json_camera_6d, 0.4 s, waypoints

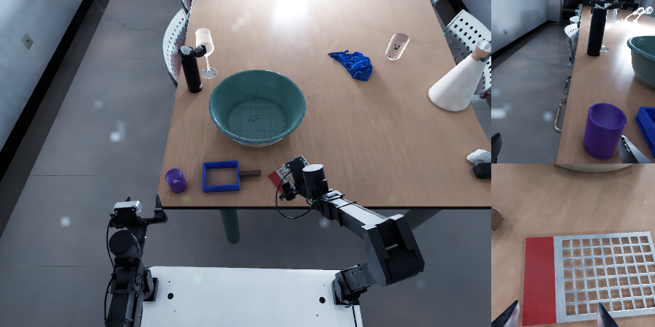R 166 62 1027, -28 -20 94, 90 -41 18, 56. L -321 114 910, -5 -80 60, 100 -8 -2, 87. Camera 980, -2 -52 -85
{"right": {"position": [0.166, 0.062, 1.027], "rotation": [-0.344, -0.891, -0.296, 0.896, -0.405, 0.181], "gripper": 0.056}, "left": {"position": [-0.321, 0.114, 0.910], "rotation": [-0.065, -0.594, -0.802, 0.997, -0.076, -0.024], "gripper": 0.087}}

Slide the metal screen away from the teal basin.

{"right": {"position": [0.136, 0.057, 1.062], "rotation": [-0.420, -0.886, -0.195, 0.852, -0.459, 0.252], "gripper": 0.055}, "left": {"position": [-0.321, 0.114, 0.910], "rotation": [-0.065, -0.594, -0.802, 0.997, -0.076, -0.024], "gripper": 0.087}}
